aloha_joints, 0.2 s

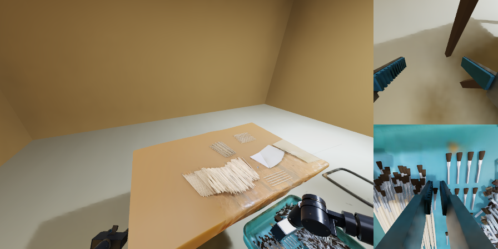R joints 144 -41 7 97 61 -68 -148, 451 -451 -219, 8 4 -100, 34 -94 -1, 12. L joints -100 -104 68 -36 40 -6 -13, 578 416 -420, 74 -1 -67, -2 -100 -1, 92. Torso joints 379. Base. Camera 141 -1 542, 90 0 -44, 0 -100 0
[-1.742, -1.814, 1.185, -0.621, 0.694, -0.102, -0.228, 1.00, 2.510, -0.719, 0.118, 1.688, 1.065, -1.188, -2.590, 0.13, 0.379, 0.000, 0.000, 0.000]

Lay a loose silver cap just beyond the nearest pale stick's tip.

[-1.742, -1.814, 1.185, -0.621, 0.694, -0.102, -0.228, 1.00, 2.510, -0.715, 0.118, 1.694, 1.065, -1.188, -2.589, 0.11, 0.379, 0.000, 0.000, 0.000]
